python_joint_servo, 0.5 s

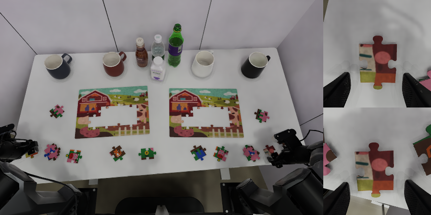R joints -60 82 -36 11 47 -87, 140 -465 26, 14 7 -99, 35 -94 -1, 61. L joints 54 88 -46 -9 45 37, 179 511 27, 13 4 -99, 35 -94 1, 59. Camera 11 -3 848, 39 -2 -92, -3 -100 1
right.servo_j([-1.039, 1.426, -0.625, 0.189, 0.825, -1.515])
right.gripper.move(0.061)
left.servo_j([0.946, 1.540, -0.798, -0.155, 0.789, 0.646])
left.gripper.move(0.059)

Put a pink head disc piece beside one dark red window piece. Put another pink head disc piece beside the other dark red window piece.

right.servo_j([-1.019, 1.454, -0.582, 0.185, 0.739, -1.522])
left.servo_j([0.929, 1.568, -0.763, -0.152, 0.714, 0.634])
left.gripper.move(0.060)
